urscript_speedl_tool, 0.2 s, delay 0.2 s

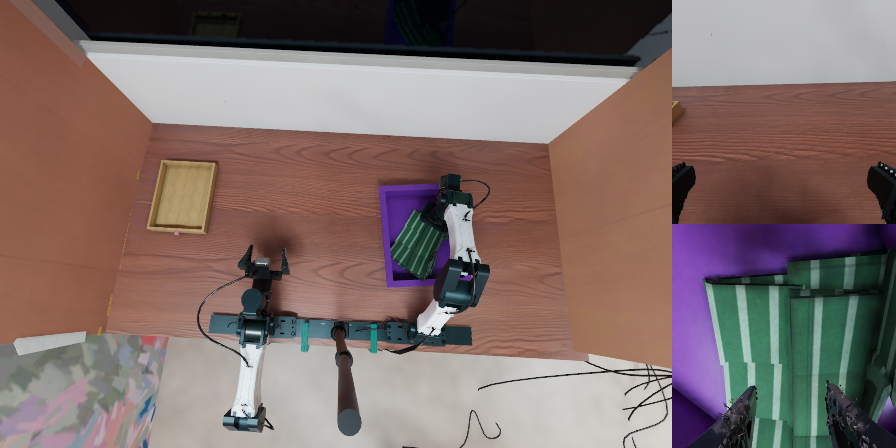R 330 1072 289, -1 100 2, 85 1 -53, 38. L -219 990 178, 7 13 99, 100 3 -7, 96. Camera 1164, 0 97 26, 100 0 0

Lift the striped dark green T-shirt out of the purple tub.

speedl(in_tool([0.001, 0.001, 0.036, 0.00, 0.02, -0.03]), a=5) # right
rq_move(154) # right
speedl(in_tool([0.000, 0.000, 0.000, 0.00, 0.00, 0.00]), a=5) # left
rq_move(1) # left
